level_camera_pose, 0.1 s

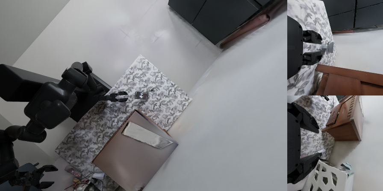R -632 1155 -532, 78 59 -21, -26 -1 -97, 82. L -162 1490 74, 97 20 10, 10 1 -99, 30. Camera 1589, 0 100 6, 100 0 0
R342789117578559479474499403082 L460873269597520510510501401030

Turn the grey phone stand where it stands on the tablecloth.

L460875268597520513513501401030
